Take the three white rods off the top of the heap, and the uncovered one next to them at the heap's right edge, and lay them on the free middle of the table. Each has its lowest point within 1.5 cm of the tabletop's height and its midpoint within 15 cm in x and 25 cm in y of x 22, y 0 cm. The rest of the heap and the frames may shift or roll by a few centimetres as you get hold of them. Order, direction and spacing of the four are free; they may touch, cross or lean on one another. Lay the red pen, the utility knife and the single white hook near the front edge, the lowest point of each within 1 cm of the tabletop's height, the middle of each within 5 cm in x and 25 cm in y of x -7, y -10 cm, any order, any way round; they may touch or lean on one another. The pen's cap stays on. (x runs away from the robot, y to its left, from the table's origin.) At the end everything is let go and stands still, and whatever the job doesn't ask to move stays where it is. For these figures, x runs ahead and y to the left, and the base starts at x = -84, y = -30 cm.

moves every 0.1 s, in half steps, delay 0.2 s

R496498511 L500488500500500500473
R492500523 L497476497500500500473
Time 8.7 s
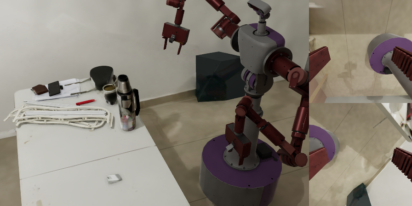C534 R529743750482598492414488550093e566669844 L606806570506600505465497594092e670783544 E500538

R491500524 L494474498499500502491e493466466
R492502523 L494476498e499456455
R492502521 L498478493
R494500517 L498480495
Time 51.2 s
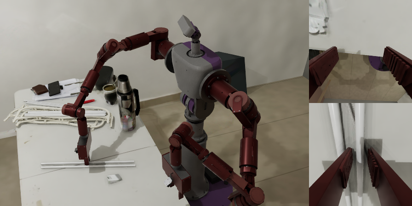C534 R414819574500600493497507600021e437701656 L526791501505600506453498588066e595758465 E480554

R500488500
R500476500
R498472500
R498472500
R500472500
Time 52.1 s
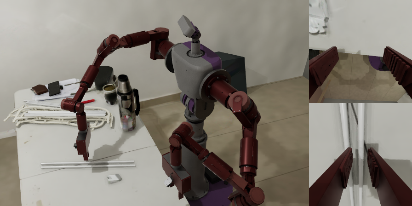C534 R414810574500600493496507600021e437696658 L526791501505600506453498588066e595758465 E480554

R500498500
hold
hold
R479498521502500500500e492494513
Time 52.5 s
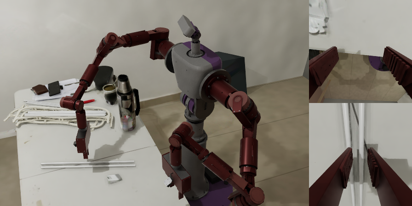C534 R414808574500600493497507600021e436695661 L526791501505600506453498588066e595758465 E480554

R422490577503498505500e475476547
R358480651505498507500e454454592
R320470718507502505500e448442632
R332468756508504503500e455438653
R357468778506506501500e469438665
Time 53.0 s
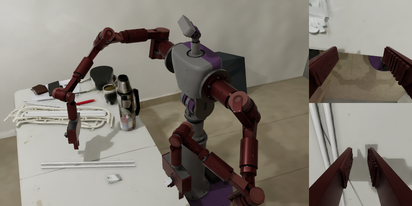C534 R399806590498600495494505600021e431690669 L526791501505600506453498588066e595758465 E480554

R398474762505508497500e485448655
R438482713503510496500e497464627
R472492631498506498500e502478579
R491498551e501492533
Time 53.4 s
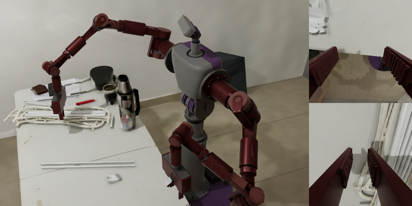C534 R366800652497600501498499600021e424678704 L526791501505600506453498588066e595758465 E480554

R499500510
hold
hold
hold
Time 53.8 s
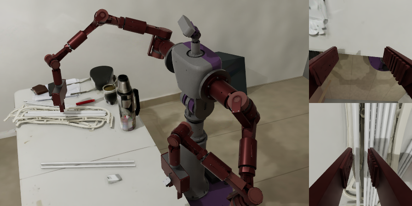C534 R364799664498600500500500600021e425676714 L525791501505600506454498589066e593758465 E480554

hold
R504514499490500497500e494514527
R506534497464498495500e491538594
R500532500446500498500e496556643
R495516509457506502500e504548622
R495504507482506501500e506522555
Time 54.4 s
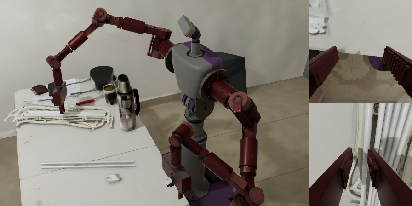C534 R365802661500598482497518598021e424679723 L526791501505600506453497588066e594758465 E480554

R499502504
hold
hold
hold
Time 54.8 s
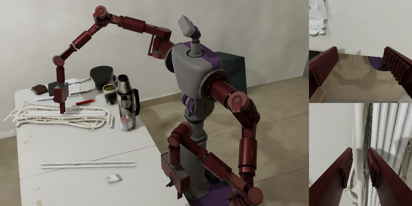C534 R364803664498595469500531595021e425684737 L525791501505600506453497588066e593758465 E480554

R488504496
R477508495
R484506496
R499508496
R501512496
R501512496e495518503
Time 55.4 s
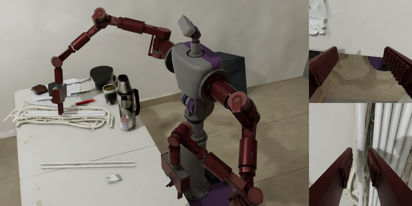C534 R361804663498595469500531595021e424686735 L525791501505600506453497588066e594758465 E480554

R501512494e495518503
R501514496
R500514498
R500508498500500500491
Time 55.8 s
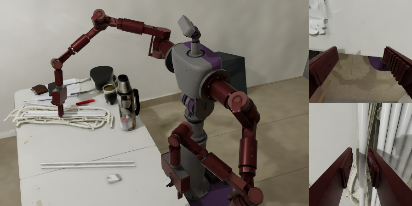C534 R362807661499595469500531595021e423689735 L525791501505600506453497588066e594758465 E480554

R500504500500500500491
R500500500500500500488
R500500500500500500489
R500500500500500500491
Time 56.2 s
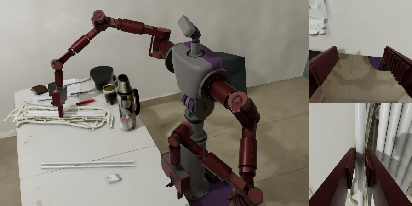C534 R362808661499595469500531595011e423690735 L525791501505600506453497588066e594758465 E480554

R500500500500500500495
R500500500500498500495
R500488500500500500495
R500476500
R500476500
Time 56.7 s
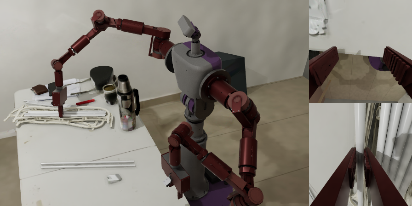C534 R362808661499595469500531595010e423690735 L525791501505600506453498588066e594758465 E480554

R498476500
R500474500
R500472498
R500470500
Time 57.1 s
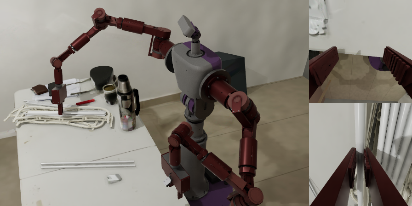C534 R362803661499595469500531595010e424687735 L525791501505600506453498588066e594758465 E480554

R498470500
R498476500
R500488500
hold
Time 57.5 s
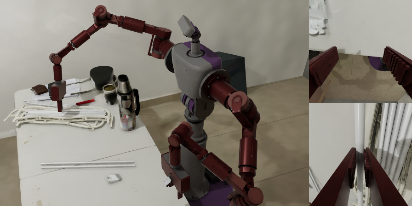C534 R362797661499595469500531595010e425684736 L525791501505600506453497588066e594758465 E480554

hold
hold
R502502488e495504489
R509508453504498499491e490506460
R521516410510496497491e481510419
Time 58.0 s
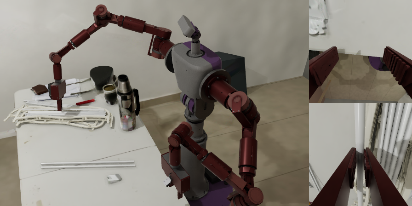C534 R362796661499595469500531595010e425684735 L525791501505600506453497588066e594758465 E480554

R541524364514494498491e480516382
R562532333516494500491e485522359
R582540320516496500491e495530346
R605546309514496500491e509538338
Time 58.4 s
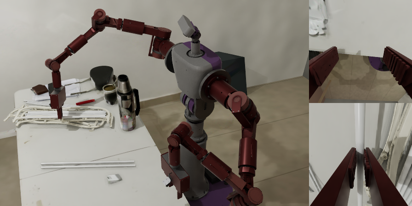C534 R367799640500597476499524597010e423686718 L525791501505600506454498589066e593758465 E480554

R623546317512496500491e522542346
R630542335510496499491e534542361
R625538362506496501491e537536384
R604530396e534528414
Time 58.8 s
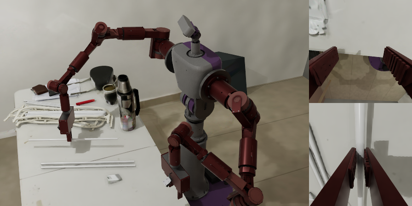C534 R390808601500599486499514599010e424693686 L525791501505600506453498588066e594758465 E480554

R565516441e524516449
R526504477e509508479
R505500497
hold
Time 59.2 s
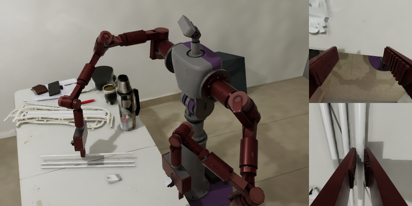C534 R408813581500599488496512599010e430698669 L526791501505600506453498588066e595758465 E480554

hold
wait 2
R500512500e503510494
R500530500e501522490
R502534500e501524490
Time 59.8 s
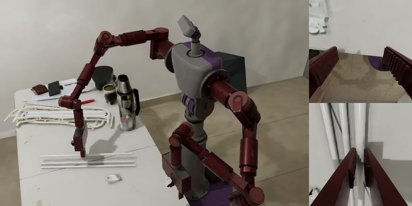C534 R408813581500599488496512599010e430699668 L526791501505600506453498588066e595758465 E480554

R502518500e501514494
hold
hold
hold
